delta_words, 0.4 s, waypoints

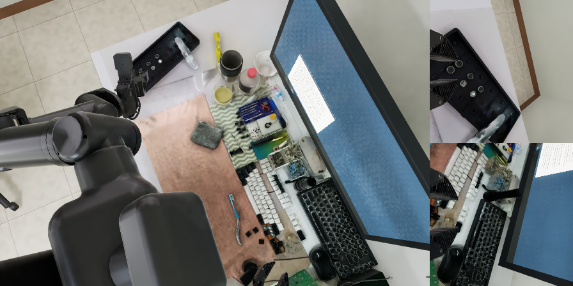R 180 972 -168, 54 57 61, 75 0 -66, 38. L -281 1071 497, -4 71 71, 100 1 6, 26. Camera 1199, 0 98 21, 100 0 0

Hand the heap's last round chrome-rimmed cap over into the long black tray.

done
